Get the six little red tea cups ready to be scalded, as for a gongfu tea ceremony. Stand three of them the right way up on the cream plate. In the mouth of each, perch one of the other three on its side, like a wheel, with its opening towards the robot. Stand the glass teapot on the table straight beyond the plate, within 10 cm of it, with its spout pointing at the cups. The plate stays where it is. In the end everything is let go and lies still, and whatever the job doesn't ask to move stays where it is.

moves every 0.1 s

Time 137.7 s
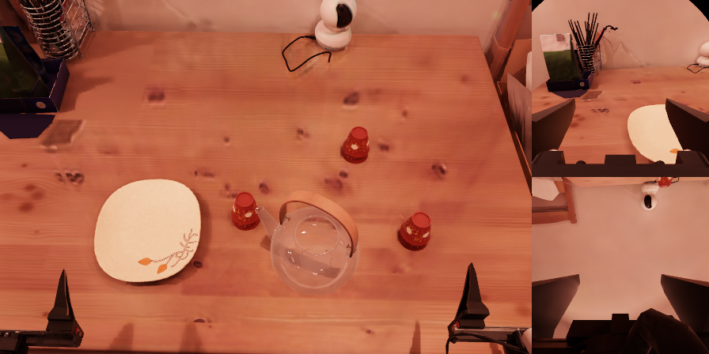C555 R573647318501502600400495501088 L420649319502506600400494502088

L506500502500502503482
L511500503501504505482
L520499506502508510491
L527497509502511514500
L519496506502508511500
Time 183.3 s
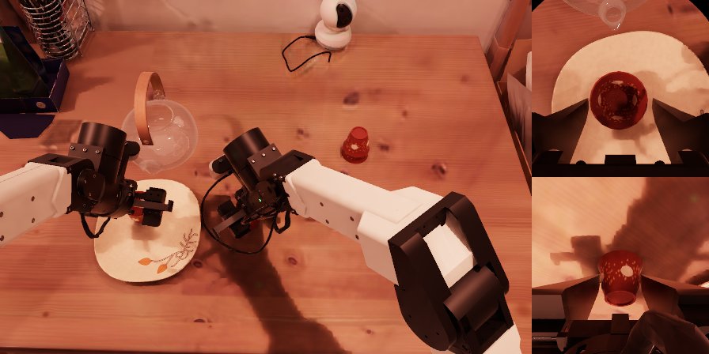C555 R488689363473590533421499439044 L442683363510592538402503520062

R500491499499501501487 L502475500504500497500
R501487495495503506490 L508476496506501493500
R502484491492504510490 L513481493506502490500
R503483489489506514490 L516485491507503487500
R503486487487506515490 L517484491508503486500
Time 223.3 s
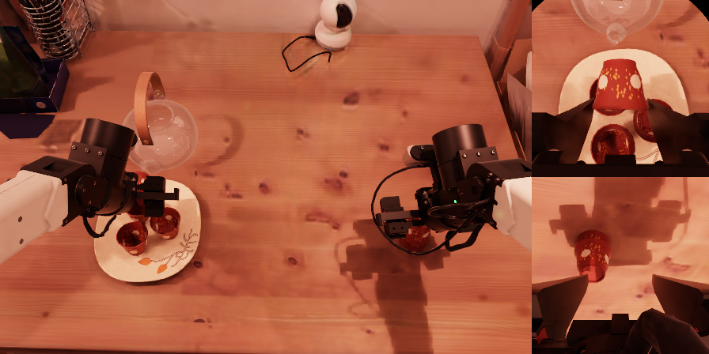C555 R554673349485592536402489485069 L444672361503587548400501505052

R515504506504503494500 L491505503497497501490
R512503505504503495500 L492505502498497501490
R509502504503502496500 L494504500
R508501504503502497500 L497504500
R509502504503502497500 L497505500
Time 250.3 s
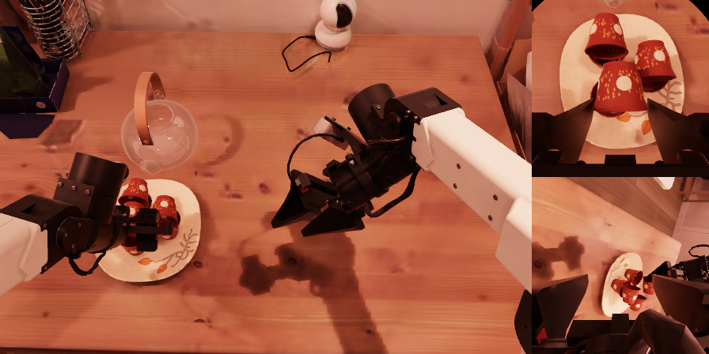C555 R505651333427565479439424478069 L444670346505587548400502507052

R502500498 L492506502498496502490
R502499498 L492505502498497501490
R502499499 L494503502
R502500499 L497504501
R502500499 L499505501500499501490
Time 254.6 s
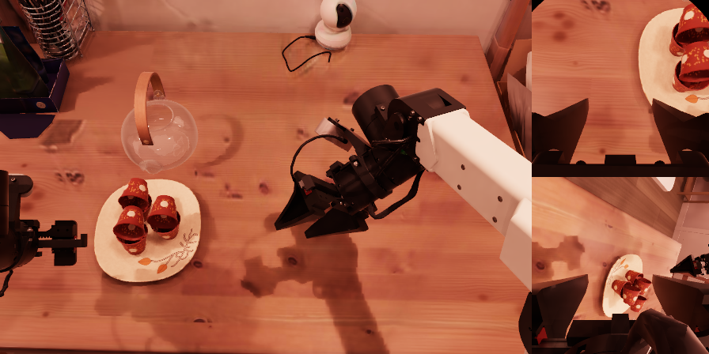C555 R506651333427565479439424478069 L415664337499587550400499499062

L484499491500503500500
L488499492500503499500
L488499492
L488499493
L491499494
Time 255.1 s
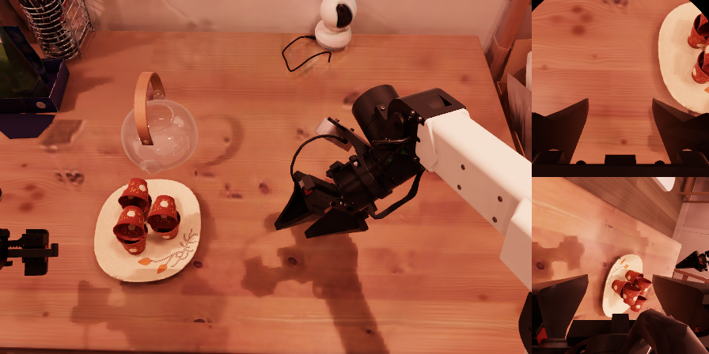C555 R506651333427565479439424478069 L407664334499587550400499500062

L494499495
L497499497
L498499497
L497499497
L496499497
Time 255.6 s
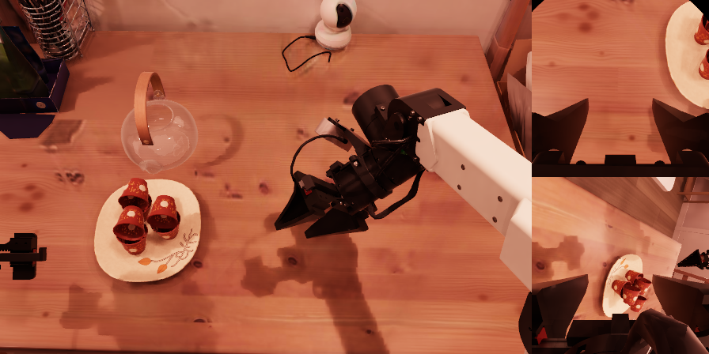C555 R506651333427565479439424478069 L404664333499587549400499500062

L495499497
L498498498
L501498499
L503498500
L502498500
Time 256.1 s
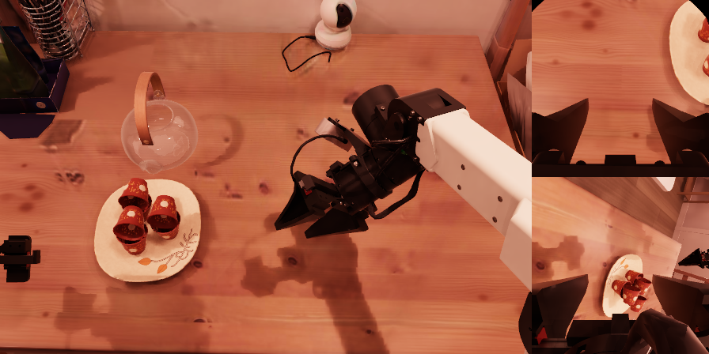C555 R506651333427565479439424478069 L403664332499587549400499500062

L502498500
L502499501
hold
hold
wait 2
L506502501501501500500
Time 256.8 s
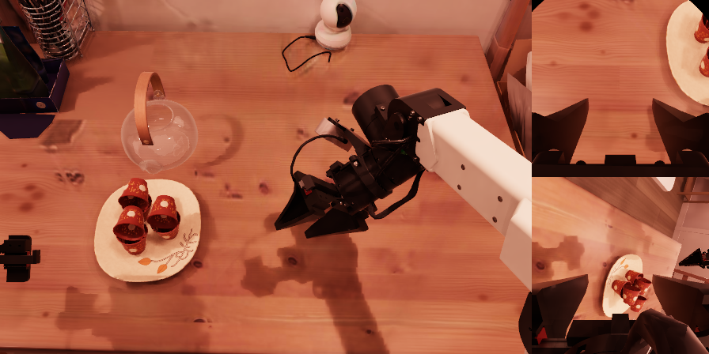C555 R506651333427565479439424478069 L403663332501587550400500501062

L511504502503501500500
L520509504506502500500
L526511505508502499500
L528511507509501499500
L528511508510500499500
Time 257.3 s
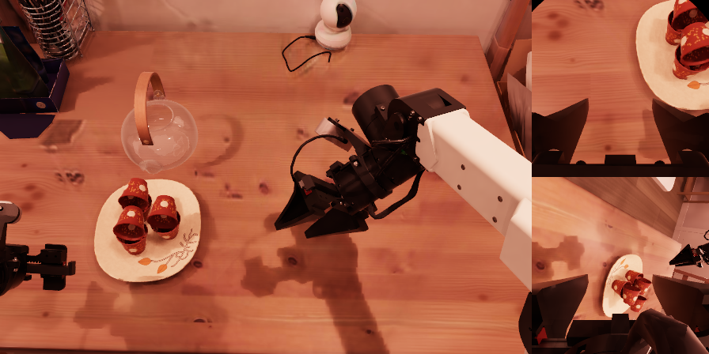C555 R506651333427565479439424478069 L416668333506581558400501508062

L528511509510500499500
L528510509510500499500
L528510509511500499500
L528510509511501499500
L526509509510500499500
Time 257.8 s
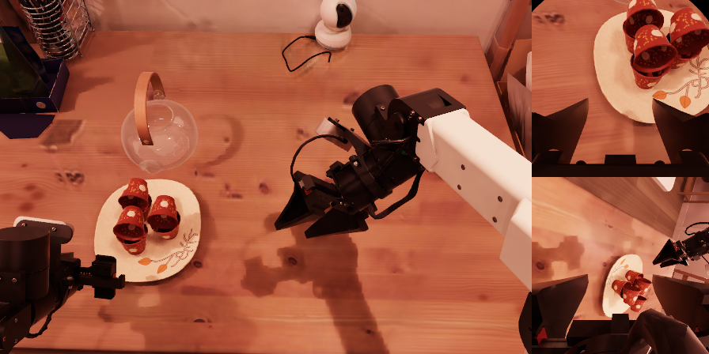C555 R506651333427565479439424478069 L430674336511573567401502514062

L522507508509500499500
L516506507508499499500
L510506508506498499500
L506505509504498499500
L504505508503498500500
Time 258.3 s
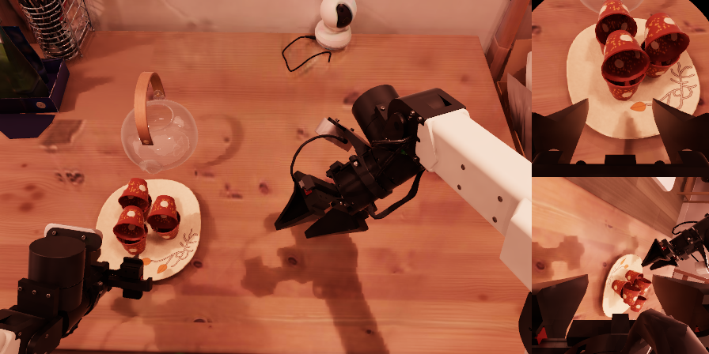C555 R506651333427565479439424478069 L439678339514566573401502517062

L503505506503498500500
L502504505503498500500
L500504506
L498504506
L498504506
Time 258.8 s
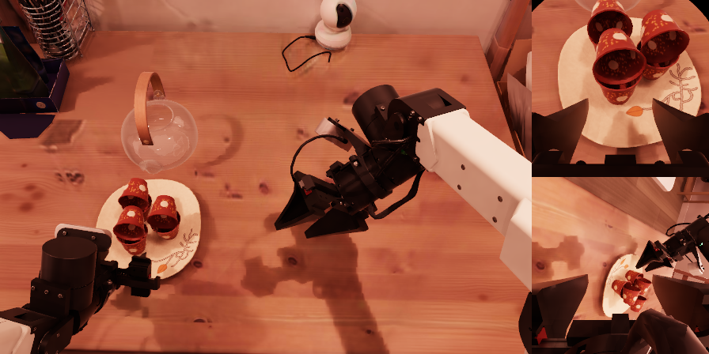C555 R506651333427565479439424478069 L441681341514565574401502517062

L498501506
L497500504
L497499502
L497499502
L496499501
L496499501
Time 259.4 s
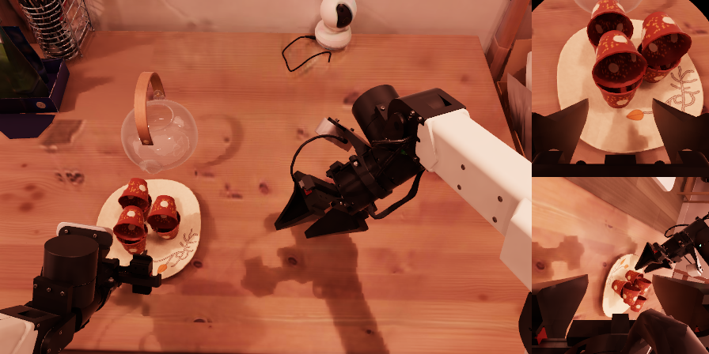C555 R506651333427565479439424478069 L441681342514565575401502517062

L497499501
hold
hold
hold
hold
L500505504
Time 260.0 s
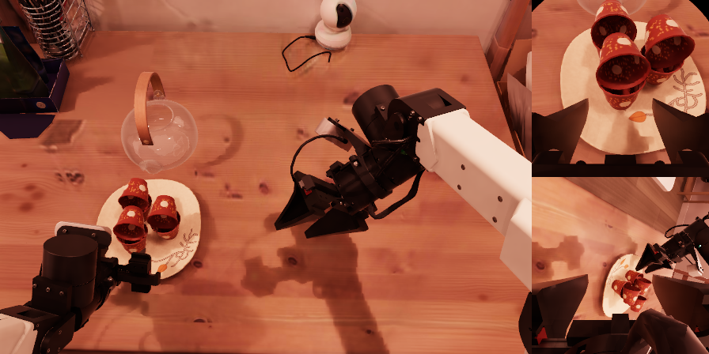C555 R506651333427565479439424478069 L440681342513564576401502515062

L501508508
L502505507
L502502509
L502503509
L502505508
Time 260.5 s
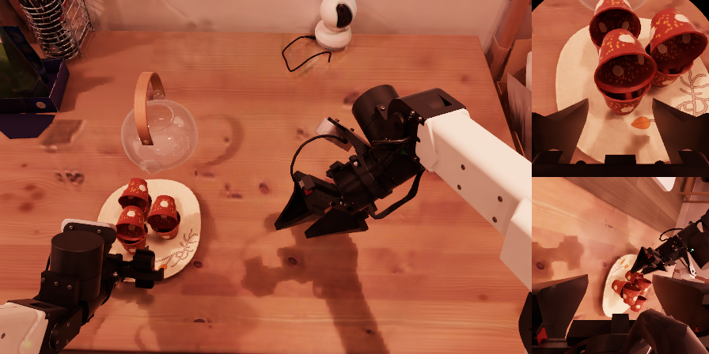C555 R506651333427565479439424478069 L440685346512565575401502514062

L502502505
L502501505
L502502507
L502504507
L502504506
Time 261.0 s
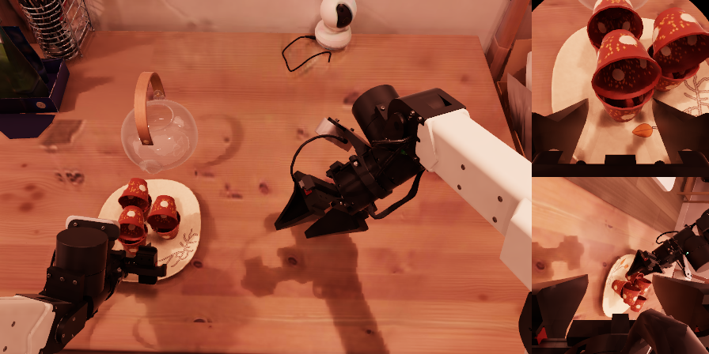C555 R506651333427565479439424478069 L441686348512565575401502514062

L502502504
L502499503
L501499502
hold
hold
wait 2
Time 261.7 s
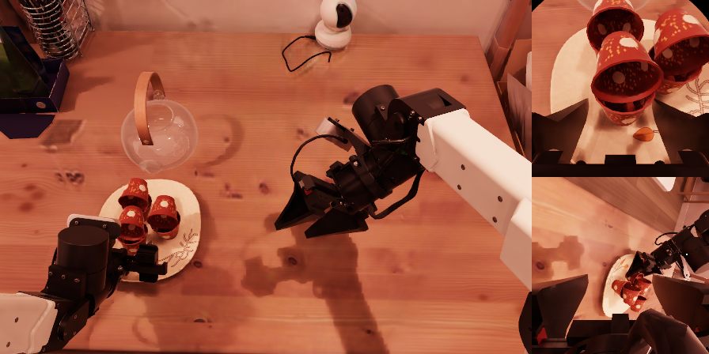C555 R506651333427565479439424478069 L441687349512564576401502514062

hold
hold
hold
hold
L501500500500500500469
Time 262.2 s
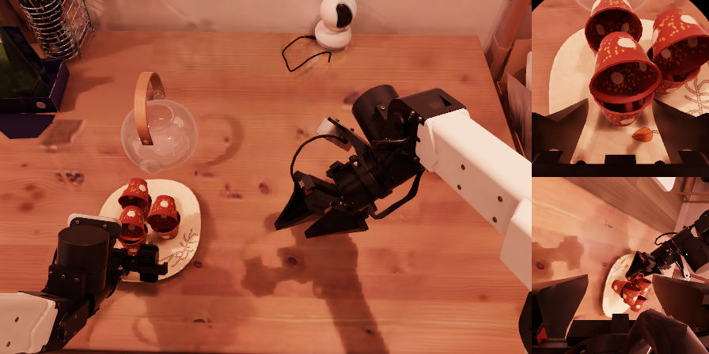C555 R506651333427565479439424478069 L441687349512564575401502515056

L501500500500500500469
L501500500500500500482
L501500500500500500487
L501500500500500500487
L501500499500500500487
L501499500
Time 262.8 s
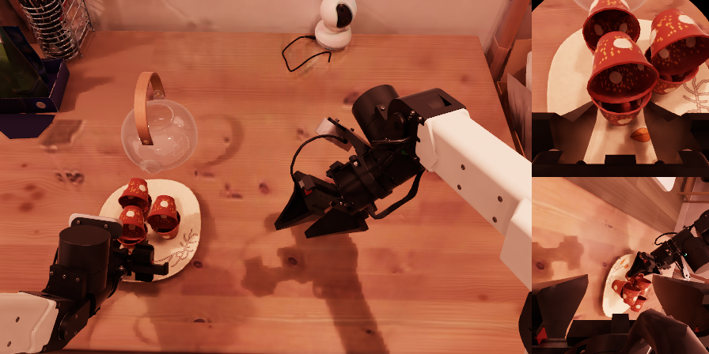C555 R506651333427565479439424478069 L442687349513564575401502515044

L500499500501500500490
L500500501505500499490
L501499503509500499490
L501499504510500499490
L501499503510500500490
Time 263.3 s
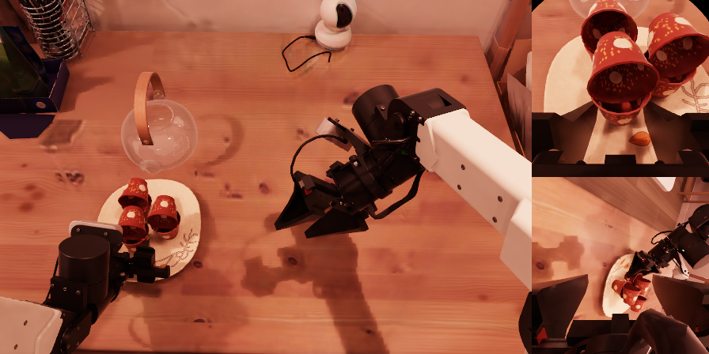C555 R506651333427565479439424478069 L442687350514557581401502516044

L500500502507500500490
L500500501504500501490
L499501500
L499502499
L499502498
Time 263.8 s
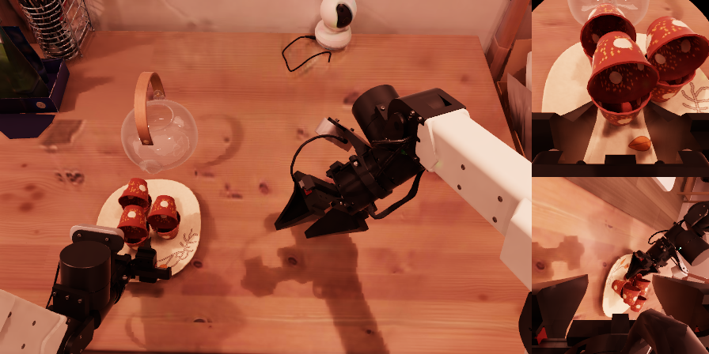C555 R506651333427565479439424478069 L443687351514553584401501516044

L499501498
L499501498
L499503498
L499503498
L499501499
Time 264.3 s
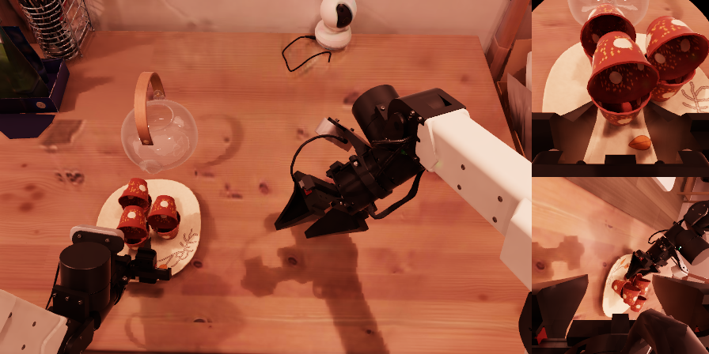C555 R506651333427565479439424478069 L442687350514552584401501516044

hold
L499502499
L499502499
hold
L499501499499500500515
L499501499499500500515
L499500500500500500510
L501497501
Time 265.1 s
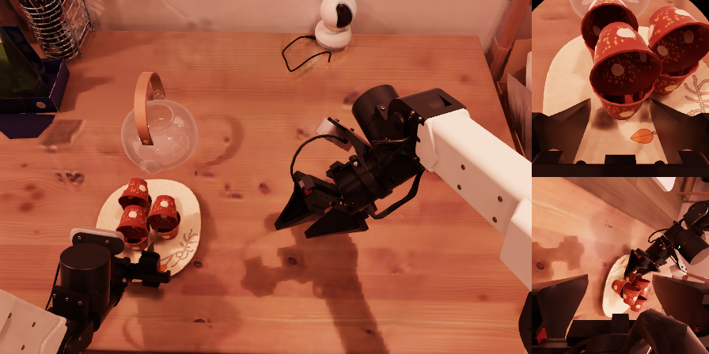C555 R506651333427565479439424478069 L442688349513554583401500516058

L500493495
L499490490
L498488483
L497487478
L489482478499499500500
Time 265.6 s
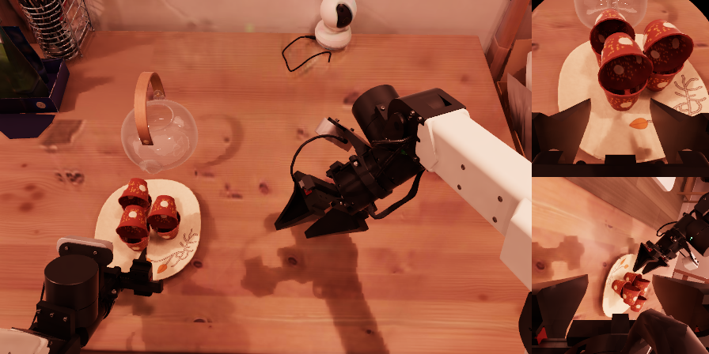C555 R506651333427565479439424478069 L441683344514552584401500516058

L482479480
L474476482498498500500
L471475483497499500500
L469475483496499500500
L471474484497500501500
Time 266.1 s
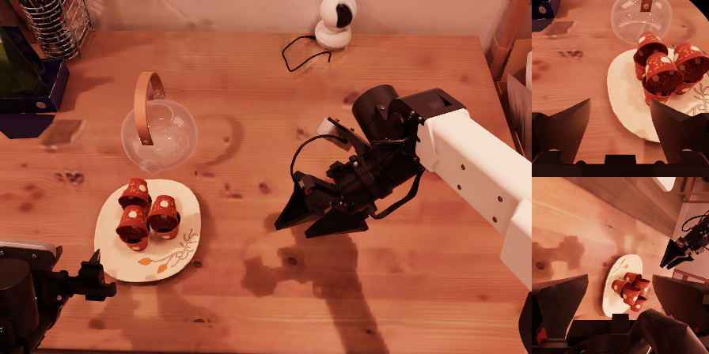C555 R506651333427565479439424478069 L425668336508552585400500509058

L479480487
L486486490498502500500
L495492495
L501494499
L503496501
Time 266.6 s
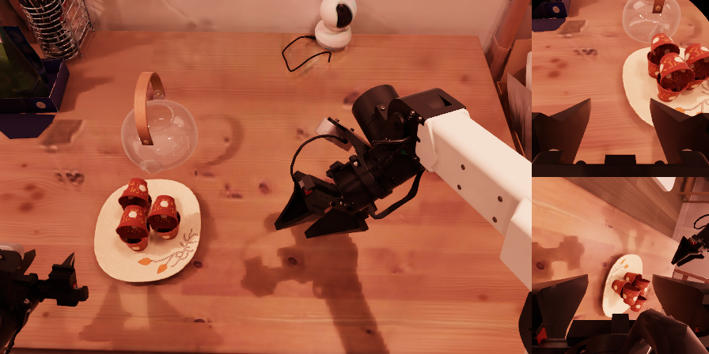C555 R506651333427565479439424478069 L420664332508555583400500509058

L502495502
L502494502
L502494502
L502496501
hold
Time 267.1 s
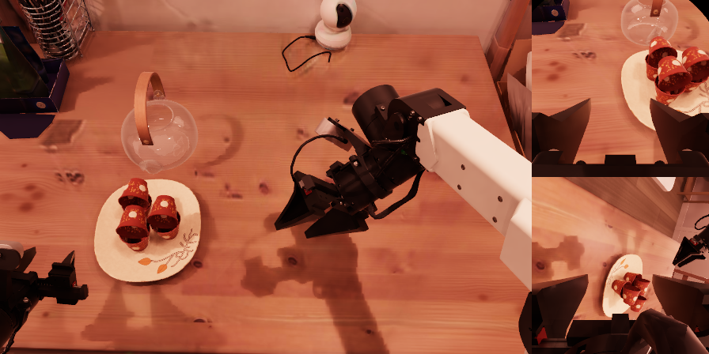C555 R506651333427565479439424478069 L420663333509554584401500510058

hold
hold
hold
hold
hold
